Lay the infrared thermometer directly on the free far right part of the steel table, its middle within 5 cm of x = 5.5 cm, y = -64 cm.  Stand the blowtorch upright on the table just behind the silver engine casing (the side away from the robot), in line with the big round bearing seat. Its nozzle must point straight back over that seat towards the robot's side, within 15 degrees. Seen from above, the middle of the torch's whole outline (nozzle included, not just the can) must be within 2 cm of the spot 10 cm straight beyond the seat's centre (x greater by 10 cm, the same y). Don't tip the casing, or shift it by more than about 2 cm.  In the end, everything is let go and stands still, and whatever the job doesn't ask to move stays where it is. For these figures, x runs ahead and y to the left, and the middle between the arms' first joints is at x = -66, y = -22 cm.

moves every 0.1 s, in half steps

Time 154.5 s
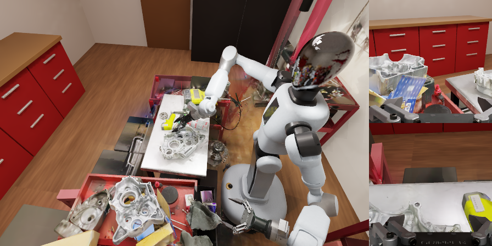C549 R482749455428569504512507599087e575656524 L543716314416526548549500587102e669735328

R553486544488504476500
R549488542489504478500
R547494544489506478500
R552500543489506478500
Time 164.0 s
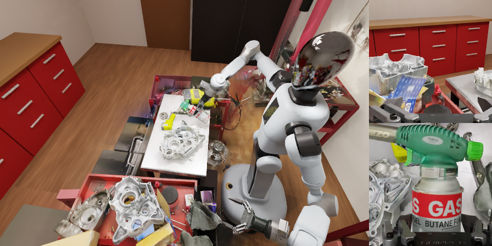C549 R520749490454588496524518595066e619664556 L543716314416526548549500587102e669735328

R497496500
hold
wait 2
R497498500503496510490
R496498501504494520490
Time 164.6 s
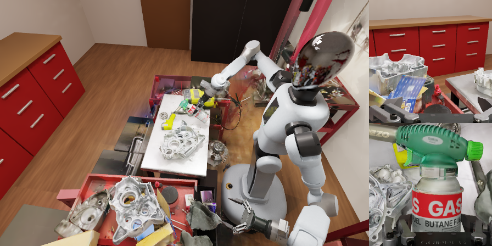C549 R518747490448585496521518596066e621664556 L543716314416526548549500587102e669735328

R503504497504492526490
R507510496503490529490
R509508495505488530490
R509510495505488527490
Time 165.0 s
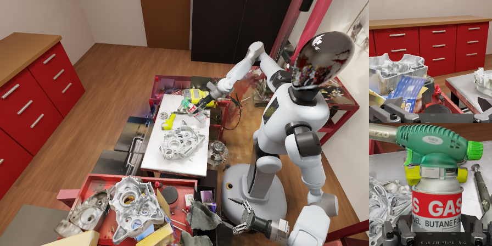C549 R517746490430571494510518598066e629667558 L543716314416526548549500587102e669735328

R509510495503490529490e529498504
R507510496505490530490e524496503
R506508498505490530490
R503506497505490530490
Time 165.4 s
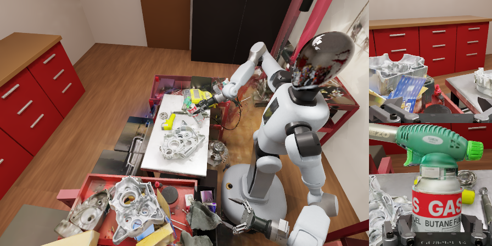C549 R516745489416553490498515599066e634667559 L543716314416526548549500587102e669735328

R506514500505490530490
R504514502505490530490
R505516503506490529490e472496498
R504516502506490529490e456494495
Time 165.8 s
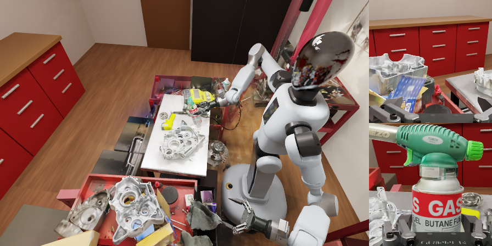C549 R516745489406532485488510599066e633669558 L543716314416526548549500587102e669735328

R499514498507490530490
R498516501506490532490
R503526500505490530490
R503526503506490529490e454538486
